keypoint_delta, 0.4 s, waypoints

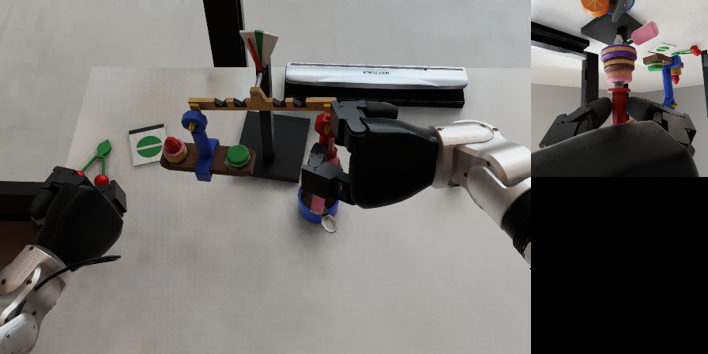R 43 541 355, -53 48 70, -80 -2 -59, 14, tips -12 67 124, -12 90 121, -48 37 56. L -266 661 351, -49 64 59, 81 7 58, 22, tips 22 70 121, 25 99 126, 51 42 48. Camera 708, -3 87 50, 100 4 0

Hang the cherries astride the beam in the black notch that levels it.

R501506509488501491512502508t500500500i500500500 L499500499506500505497500498t500501500i500499500m500500500
